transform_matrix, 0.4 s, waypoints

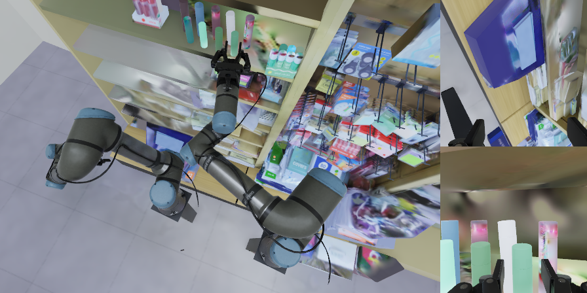R 538 198 1232, 95 29 11, 29 -96 1, 44. L 100 740 586, 48 -42 -77, 81 -12 57, 88. Camera -68 -25 1875, 34 15 -93, 41 -91 0
right matrix: -0.106 0.294 0.950 0.538 -0.026 -0.956 0.293 0.198 0.994 0.007 0.109 1.232; gripper: 0.044
left matrix: 0.333 0.812 0.479 0.100 0.900 -0.122 -0.419 0.740 -0.282 0.571 -0.771 0.586; gripper: 0.088

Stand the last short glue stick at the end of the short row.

right matrix: 0.192 0.291 0.937 0.486 0.061 -0.957 0.285 0.181 0.979 0.003 -0.201 1.269; gripper: 0.088
left matrix: 0.334 0.812 0.479 0.100 0.900 -0.123 -0.419 0.740 -0.281 0.571 -0.771 0.586
